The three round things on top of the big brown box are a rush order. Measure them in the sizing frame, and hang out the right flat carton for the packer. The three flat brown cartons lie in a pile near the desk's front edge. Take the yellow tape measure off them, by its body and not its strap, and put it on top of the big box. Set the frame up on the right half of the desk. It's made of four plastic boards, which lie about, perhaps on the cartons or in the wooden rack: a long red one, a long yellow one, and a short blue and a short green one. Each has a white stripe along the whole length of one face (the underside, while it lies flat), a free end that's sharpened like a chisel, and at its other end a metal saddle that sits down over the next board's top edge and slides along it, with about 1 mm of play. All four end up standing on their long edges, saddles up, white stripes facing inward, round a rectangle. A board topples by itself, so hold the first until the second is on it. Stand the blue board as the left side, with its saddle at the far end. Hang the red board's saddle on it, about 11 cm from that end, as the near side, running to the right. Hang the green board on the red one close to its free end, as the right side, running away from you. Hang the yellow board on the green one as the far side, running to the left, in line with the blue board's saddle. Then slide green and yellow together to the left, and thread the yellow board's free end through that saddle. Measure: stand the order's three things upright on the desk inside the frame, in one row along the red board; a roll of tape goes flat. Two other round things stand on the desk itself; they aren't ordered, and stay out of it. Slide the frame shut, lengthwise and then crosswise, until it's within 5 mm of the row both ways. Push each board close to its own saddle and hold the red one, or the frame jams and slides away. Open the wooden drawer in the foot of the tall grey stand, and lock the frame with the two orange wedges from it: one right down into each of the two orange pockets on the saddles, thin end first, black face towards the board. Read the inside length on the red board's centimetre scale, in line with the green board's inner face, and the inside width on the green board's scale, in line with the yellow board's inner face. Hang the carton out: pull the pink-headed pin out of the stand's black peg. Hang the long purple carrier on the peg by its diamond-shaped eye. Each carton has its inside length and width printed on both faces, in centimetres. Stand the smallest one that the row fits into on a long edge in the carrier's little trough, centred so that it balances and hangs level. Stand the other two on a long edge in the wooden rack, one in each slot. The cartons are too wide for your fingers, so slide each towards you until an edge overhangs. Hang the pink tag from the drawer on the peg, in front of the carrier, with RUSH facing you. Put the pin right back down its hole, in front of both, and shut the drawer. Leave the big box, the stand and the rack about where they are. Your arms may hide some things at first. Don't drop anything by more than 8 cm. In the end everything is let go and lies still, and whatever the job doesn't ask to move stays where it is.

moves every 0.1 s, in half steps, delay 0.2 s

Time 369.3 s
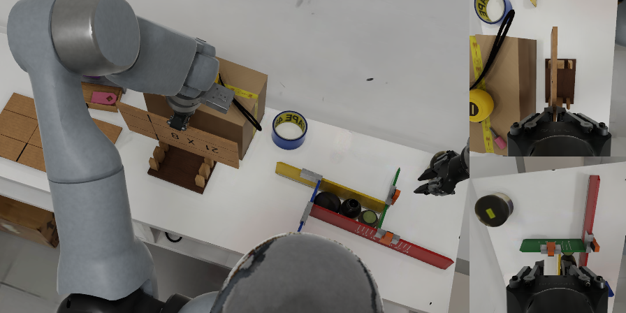C564 R606788373469594513460500408029e638657294 L476776403487598515465510407007e458625350

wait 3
L499504496498500500494
L497508494
L497510494496502501494
L499508496
L500508500
L500510500
L500512502
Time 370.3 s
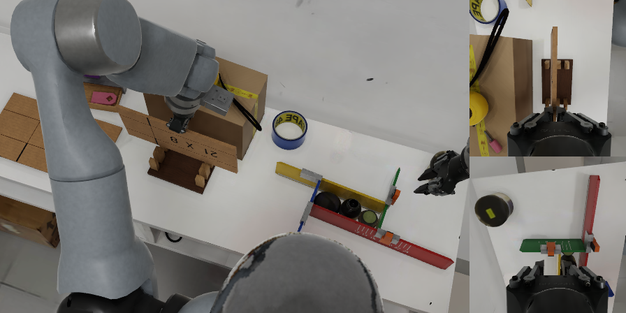C564 R606788373469594513460500408029e638657294 L475778402486598513464507407007e459626351

L500508502
L500508502
L500510502
L500512502
L500508500
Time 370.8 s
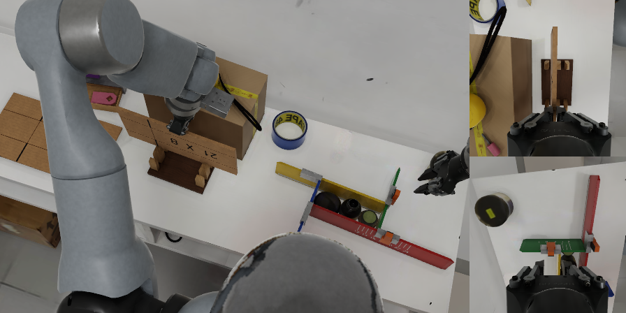C564 R606788373469594513460500408029e638657294 L475780402486598513464507407007e459628352

L502508500
L502512500
L500514500e493512509
L500508500e491508506
L500508500
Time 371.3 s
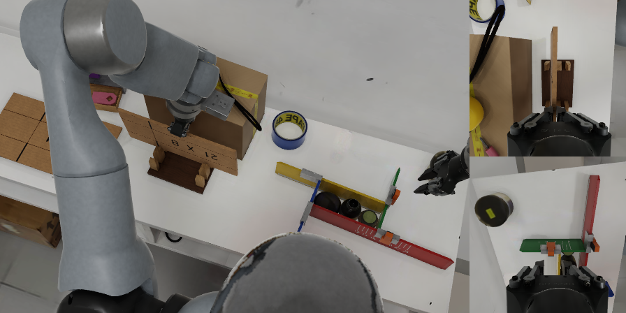C564 R606788373469594513460500408029e638657294 L475782402486598513464508407007e460630354

L502510500
L500514502
L500510500
L500508500
L500510500
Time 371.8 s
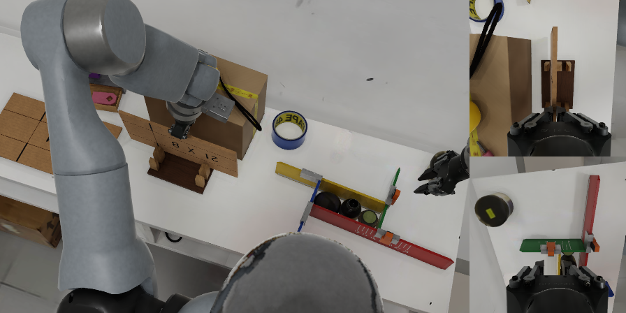C564 R606788373469594513460500408029e638657294 L475785402486598513464507407007e459632355

L500514502
L500508500
L502508500
L502510502
L500514502
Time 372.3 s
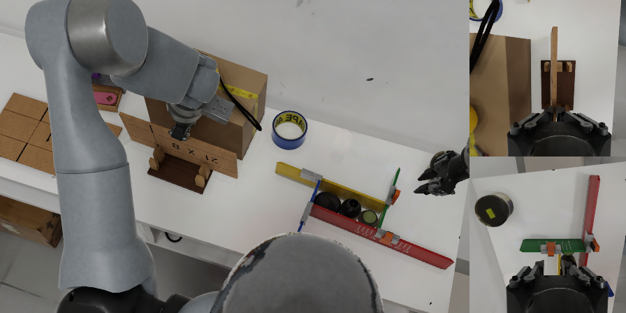C564 R606788373469594513460500408029e638657294 L475787402486598513464507407007e459633356

L500508500
L502508500
L502510502
L500512502
L500508502
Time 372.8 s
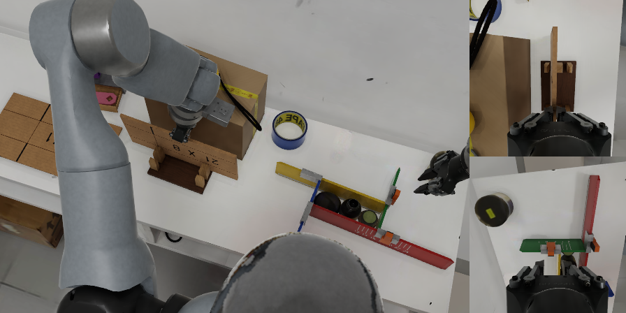C564 R606788373469594513460500408029e638657294 L475790403486598513464507407007e460635358

hold
hold
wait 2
L502500500500500500520
L502500500500500500520
L500500500500500500517
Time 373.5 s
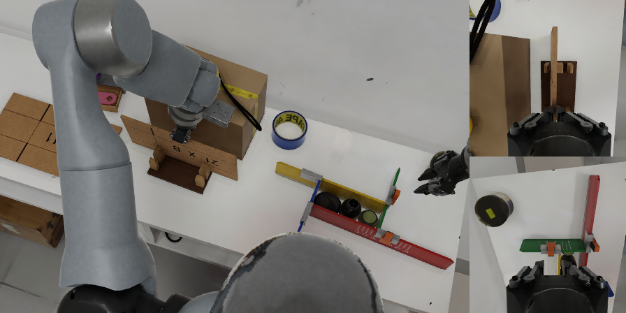C564 R606788373469594513460500408029e638657294 L475791403486598513464507407008e460636358

L500500500500500500505
hold
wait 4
L503470495
L507440491
L501426492505492493540
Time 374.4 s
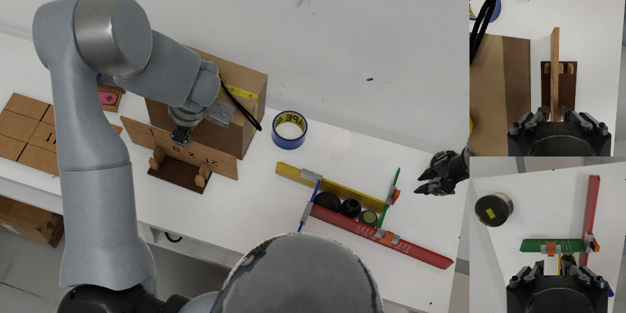C564 R606788373469594513460500408029e638657294 L476790403487598513464507407025e459635357

L490432489506484487540
L466456489507476481540e401476455
L453474496511472478535e386492458
L436498494509472478524
L435508497509474480513
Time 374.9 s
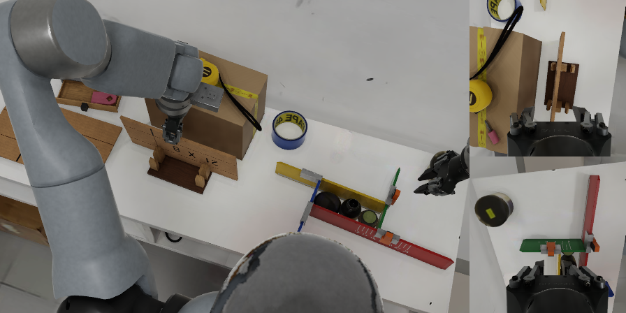C564 R606788373469594513460500408029e638657294 L475776402494598517474515404066e448626349

L449508498506482487500
L451512500506484487500
L444516507510480484500
L439522502506480487500
L446522505508482487500e431534473
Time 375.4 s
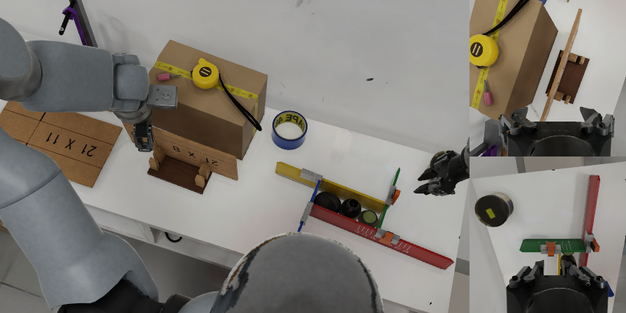C564 R606788373469594513460500408029e638657294 L458777403506597525500525403090e425630340

L439524514510478486500e426542468
L443526509506480487500
L446524515508480487500
L441526522510478484500
L445528513506480487500
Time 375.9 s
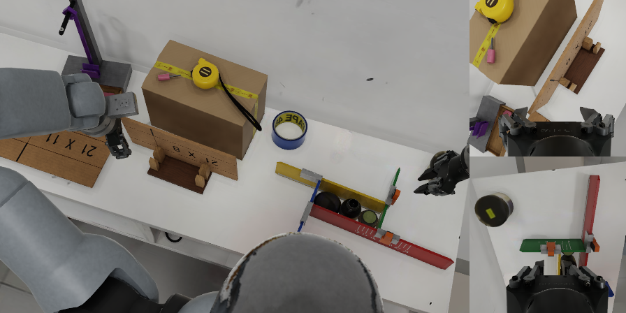C564 R606788373469594513460500408029e638657294 L444784405513593533520531407090e409638334

L447526521506478487500
L446530527508476485500
L449530521506480487500
L451528524504480487500
L451530534506476485500
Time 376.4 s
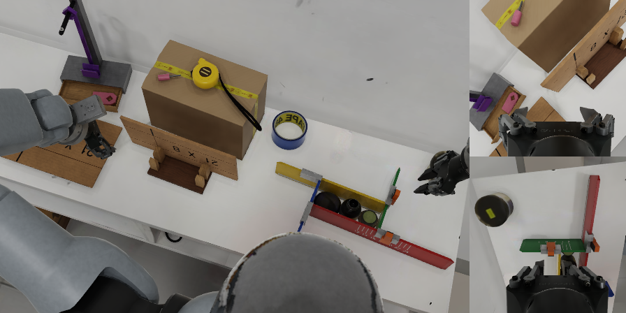C564 R606788373469594513460500408029e638657294 L431791410517589542541532415090e400648330

L454528528504478487500
L456530529502478488500
L454532538500476486500
L457530531500480488500
L456524538498478490500
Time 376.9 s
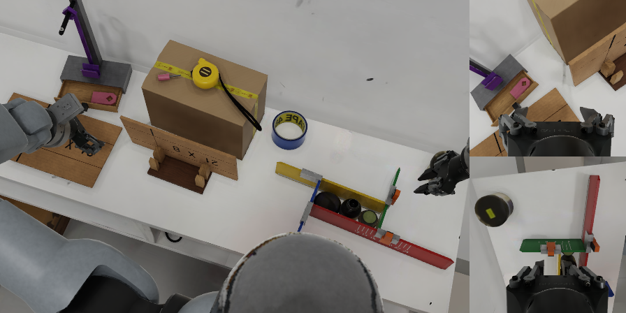C564 R606788373469594513460500408029e638657294 L421799417520586548561527426090e393660327

L457528546496476488500
L458526543496478488500e470602462
L453522544494478491500
L452522551492476489500
L456516556496472487500
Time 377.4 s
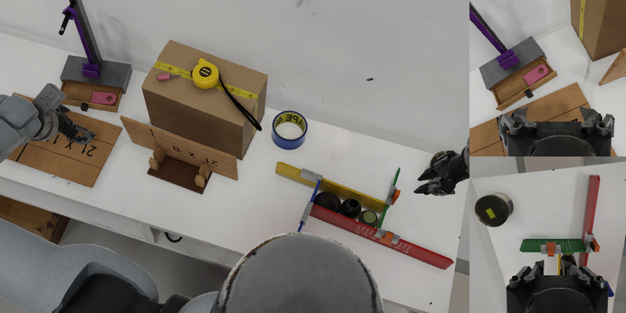C564 R606788373469594513460500408029e638657294 L410807425519586547576518437090e387682322

L455512558494476489500
L450520551489478492500
L451522547489478494500
L468512530493484497500
L473510523495488497500
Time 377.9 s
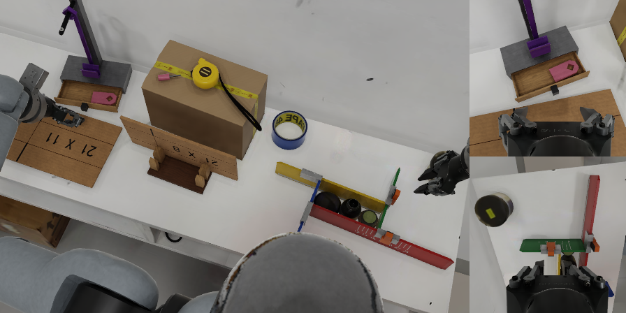C564 R606788373469594513460500408030e638657294 L399813437517589543588507452090e390712320

L477512522493490497500
L477512522493488497500e527508540
L479508518495490497500e522500535
L480508511496494499500
L487508510496494499500
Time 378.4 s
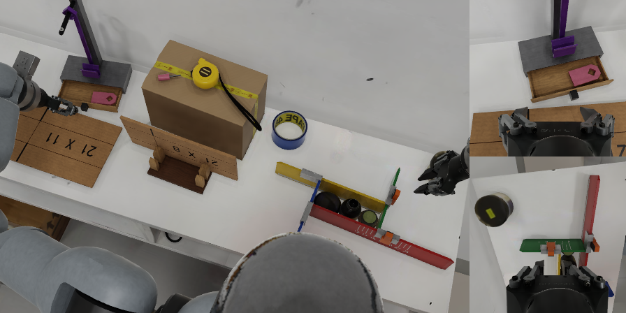C564 R606788373469594513460500408030e638657294 L393815443515590540592502461090e397717328

L491506510498496498500
L491506510498496498500
L491506508498496498500
L493504509498496498500
L493504507
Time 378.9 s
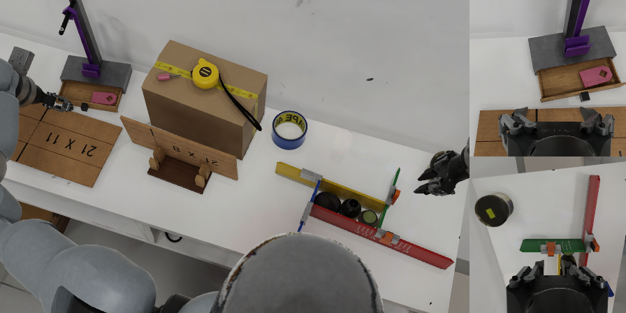C564 R606788373469594513460500408030e638657294 L390817446514591539594500465090e401718334

L499500504
hold
hold
hold
hold
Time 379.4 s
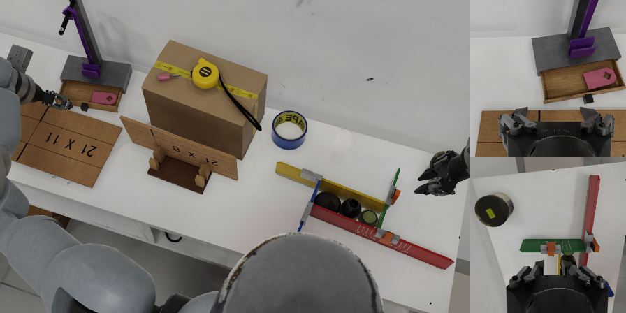C564 R606788373469594513460500408030e638657294 L389817447514591538594499466090e404719337

L501514506500498498500
L502528510
L504532510
L497528507
L495520505
L498518500
L493510483498498500500
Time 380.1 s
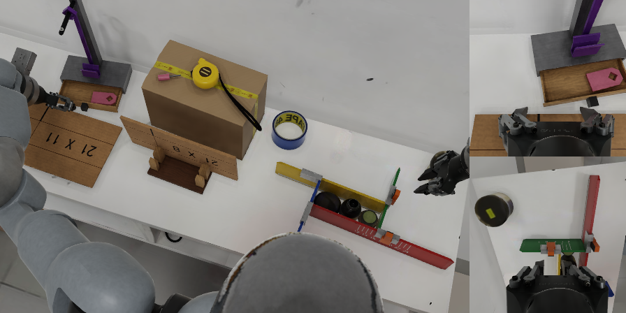C564 R606788373469594513460500408030e638657294 L389823449515591538594499467090e408721341

L488504465
L481500459500498502500
L485498460
L494500461
L492500461500500500500
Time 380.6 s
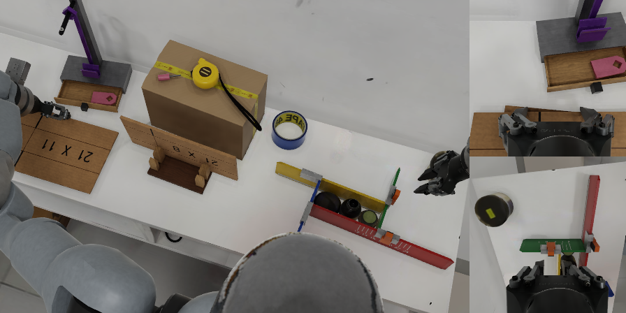C564 R606788373469594513460500408030e638657294 L386825442513591538595499470090e403721335

L492484465
L495466472
L499454494515506504460
L505456505532512507460e449434448
L510476498536516508460e456434453
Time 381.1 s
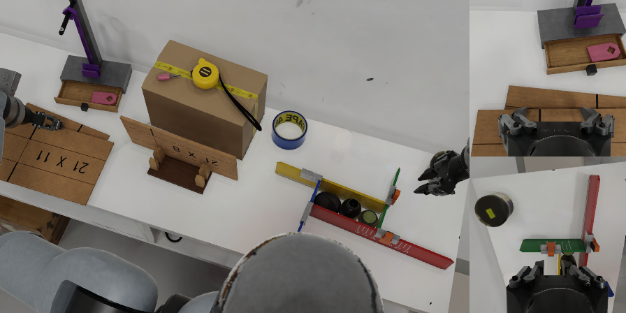C564 R606788373469594513460500408030e638657294 L383820434513591540595500470086e393716324

L511490494534516509462
L511498490532514509474
L507494491534514511486
L506490487534512511500
L505492481534512513500
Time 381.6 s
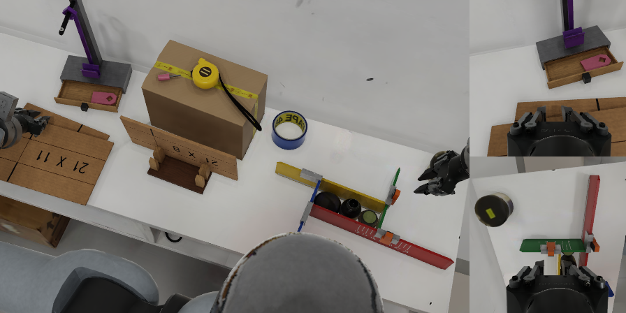C564 R606788373469594513460500408030e638657294 L383814435513576563592516463027e385704314

L506492475533512515500
L505492469531510517500
L505492457530508519500
L506490448530508521500
L505492434524506524500
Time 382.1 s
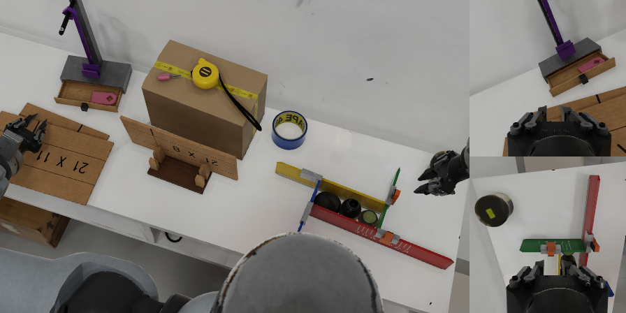C564 R606788373469594513460500408030e638657294 L383810431511551585583543464024e382699309

L504492426523504527500e493496469
L508496450513504516500e493504471
L502494451508502513500
L497480446514504522500
L502492439509504521500e494492479
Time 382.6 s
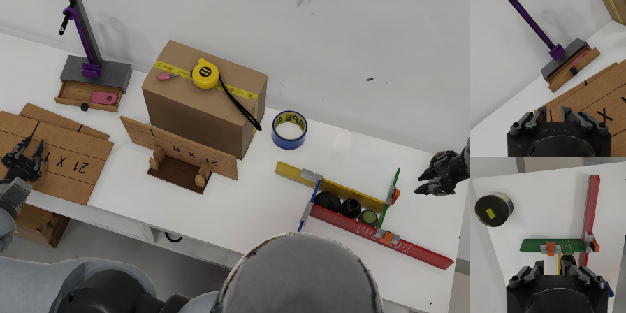C564 R606788373469594513460500408030e638657294 L383807416506536593570565471024e381698303

L497498434506502521500
L493490434508502525500
L496494436508502523500
L493500434508502525500
L490504429507502529500
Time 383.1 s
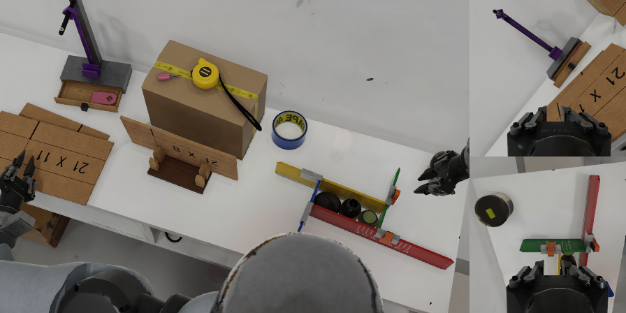C564 R606788373469594513460500408030e638657294 L381804401501528596553581476024e380696300

L490506441506500521500
L493518444508502523500e502540441
L493526442513504532500e510564423
L487522458508500521500
L492530475509500519500
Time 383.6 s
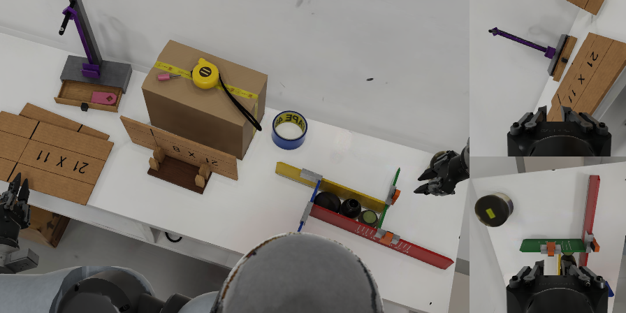C564 R606788373469594513460500408030e638657294 L380806386499520598531593481024e380701290

L501534484516502524500
L495546470511498520500
L493536483511498516500
L495526495510500513500e532562472
L497528492508500511500e530554473
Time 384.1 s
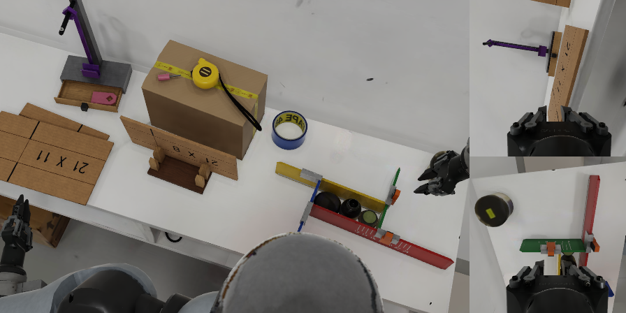C564 R606788373469594513460500408030e638657294 L380814378496510599513599491024e385718278

L493522495506498509500
L496516499505498507500
L500514498505500505500
L499514496
L499512496503500504500e520526487
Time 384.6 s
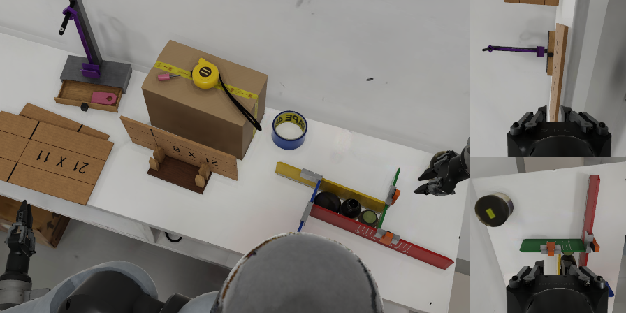C564 R606788373469594513460500408030e638657294 L380820377496504600505600497024e392730274

L501512496503500506500e522528484
L497512496503498504500
L496504503
hold
hold
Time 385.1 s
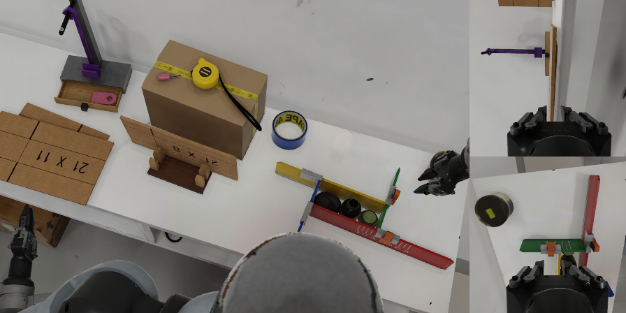C564 R606788373469594513460500408030e638657294 L380823376496502600502600499024e395735273

hold
L508496523502500502500
L513492542
L510494535
L505494530502498500500
L505498530e508510501
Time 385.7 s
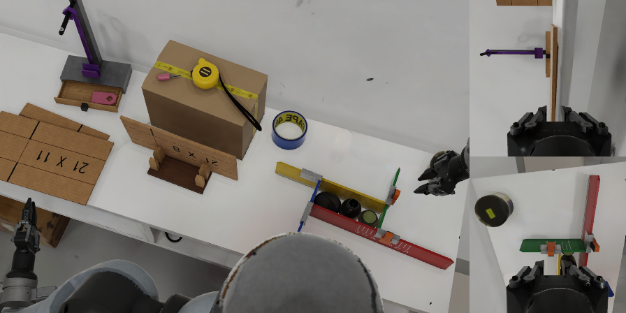C564 R606788373469594513460500408030e638657294 L381822380496500600501600500024e396736274

L505494532e508510501
L501496518
L500498514
L500500514
L500498514
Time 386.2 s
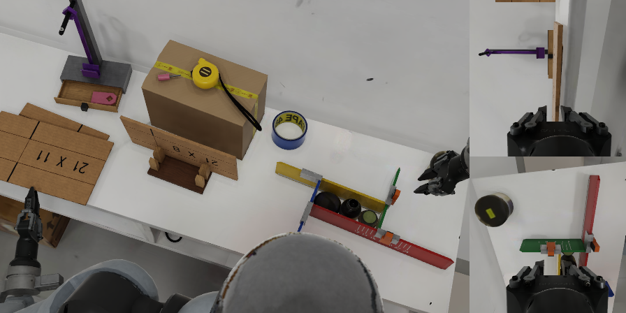C564 R606788373469594513460500408030e638657294 L382821387495500600501600500024e397737275

L498498512
L498498512
L498498514
L498496514
L498498511
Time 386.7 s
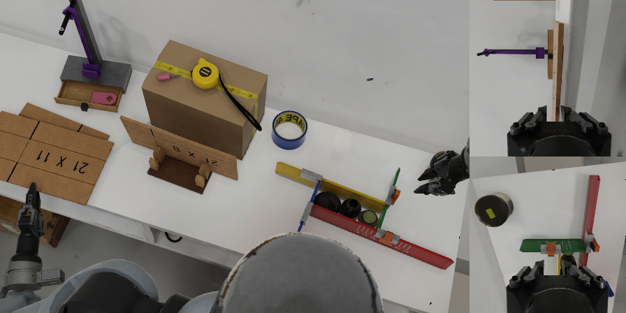C564 R606788373469594513460500408030e638657294 L382821389495500600501600500024e397738276

L499498504
hold
L500500500500500500476
L498500500500500500476
L498500500500500500485
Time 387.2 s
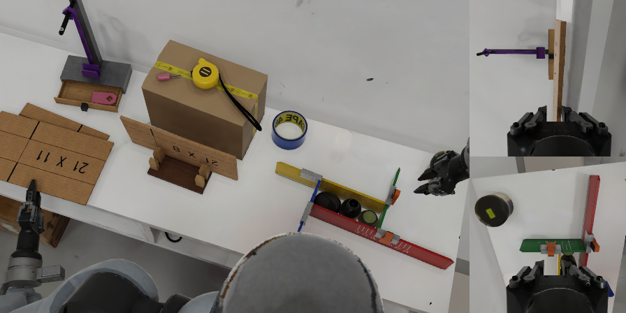C564 R606788373469594513460500408030e638657294 L382820391495500600501600500020e397738277

L498500500500500500494
L500500500500500500494
L500500500500500500494
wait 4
L507464507496508501494
L512430512492518501494
L517428519490530502494
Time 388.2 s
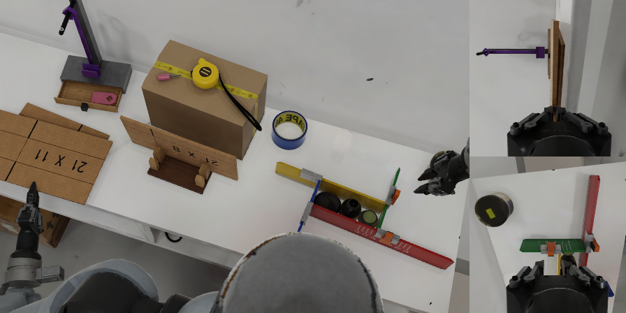C564 R606788373469594513460500408030e638657294 L382820391496501600501600499007e396736278

L530450521488534500494
L525464516486534502494
L523462518487536504494
L521466519487536506494
L519466519487536508494
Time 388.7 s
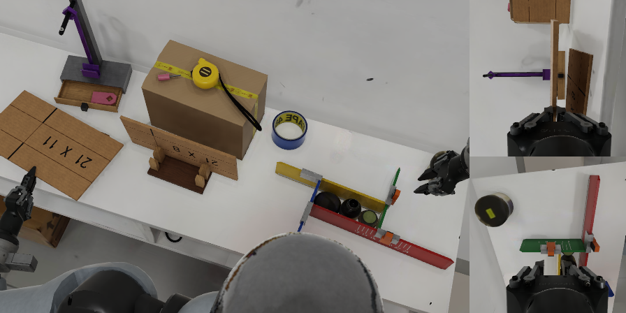C564 R606788373469594513460500408030e638657294 L387806395522511597498599489007e384715285

L517468517487534510494
L515468520488534512494
L519470517488534514494
L519470517490532516494
L524474510489530520494
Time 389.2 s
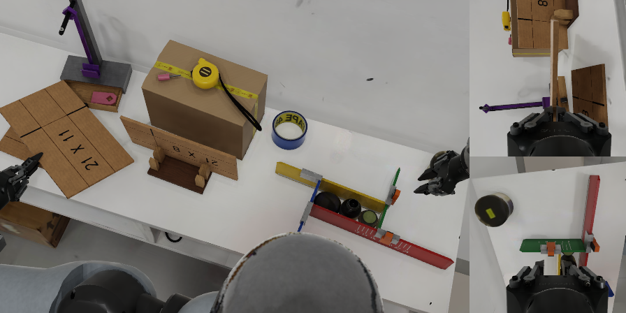C564 R606788373469594513460500408030e638657294 L393798400550525583485597480007e381699302

L526476508489528522494
L542478495488522528494e603400706
L546484474485516533494e616398676
L546478448484506537494e611386622
L548468448487494533494
